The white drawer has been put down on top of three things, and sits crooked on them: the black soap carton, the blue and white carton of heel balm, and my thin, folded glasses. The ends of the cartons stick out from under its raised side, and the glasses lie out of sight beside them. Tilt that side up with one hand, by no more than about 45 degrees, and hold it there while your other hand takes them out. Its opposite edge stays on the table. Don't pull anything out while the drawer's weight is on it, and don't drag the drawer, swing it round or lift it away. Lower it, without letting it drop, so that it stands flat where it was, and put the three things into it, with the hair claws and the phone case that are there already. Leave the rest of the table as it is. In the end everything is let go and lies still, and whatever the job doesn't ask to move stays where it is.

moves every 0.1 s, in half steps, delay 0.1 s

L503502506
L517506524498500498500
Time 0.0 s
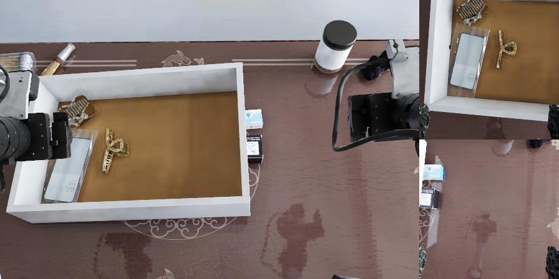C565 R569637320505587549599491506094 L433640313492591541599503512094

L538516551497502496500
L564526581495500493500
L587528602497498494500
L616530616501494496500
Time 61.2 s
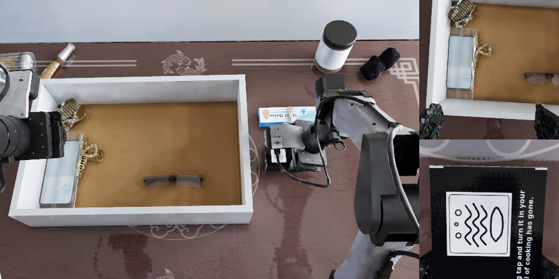C565 R546712332466594505498494600061 L433639313493591541599503512074

R498498498500500500492
R498498498500500500492
R498498498500500500495
R498498498500500500495
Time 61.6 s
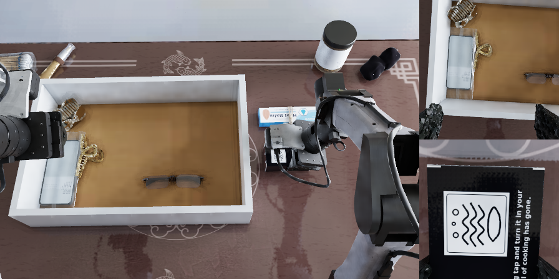C565 R546712332466594505498494600057 L433639313493591541599503512074

R498476498500500500506
R496454499
R492416499
R486378502
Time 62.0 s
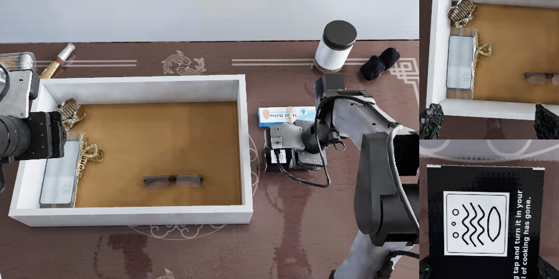C565 R546711331466594503498496600057 L433639313493591541599503512074

R479350507
R477342503
R467360492
R460380485494502499500
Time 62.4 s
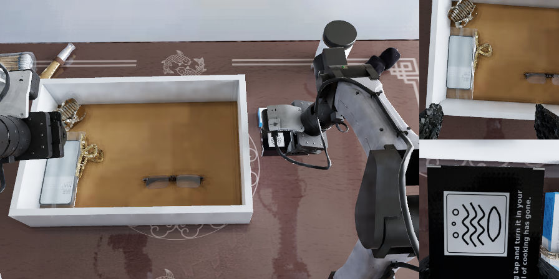C565 R541691336466594508497491600057 L433639313493591541599503512074

R448404483492502499500
R439418488494504499500
R432438495494504499500
R428454499496506499500
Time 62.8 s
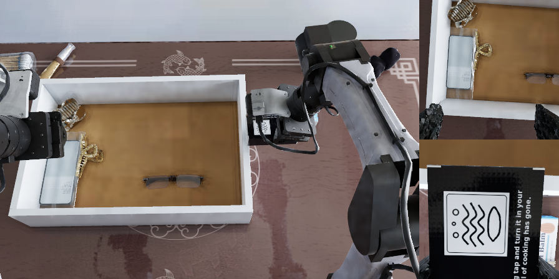C565 R530679336465593506495491600057 L433639313493591541599503512074

R425474504494506497500
R424488508494508497500
R424494514496508497500
R425494518498508498500
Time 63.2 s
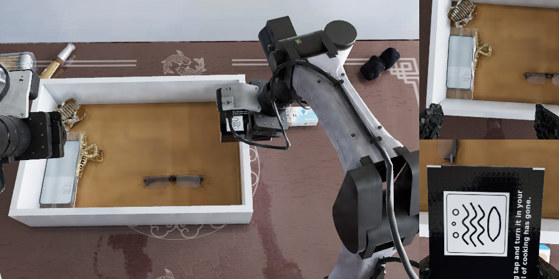C565 R514678336464593503495495600057 L433639313493591541599503512074

R426500525501508496500
R428508529503508496500
R436526528504508497500
R441540533508508497500
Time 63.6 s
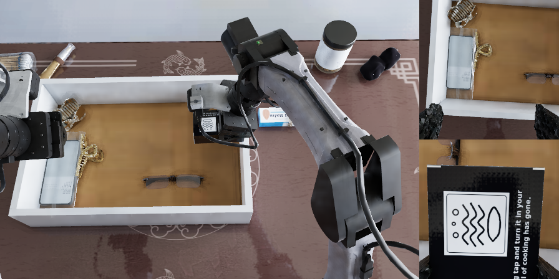C565 R503681335465594499495499600057 L433639313493591541599503512074

R453554536510506497500
R461566539512506498500
R475580535510506497500
R482584532510506497500
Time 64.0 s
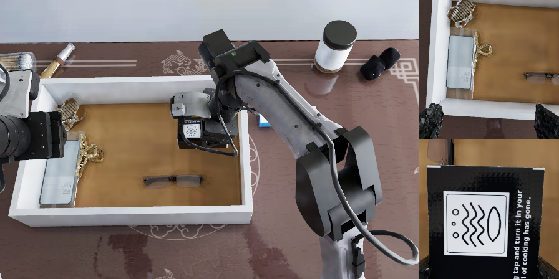C565 R497691336466594499496500600057 L433639313493591541599503512074

R488556533512504500500
R487548535514502500500
R487540535516502500500
R490540531514502500500
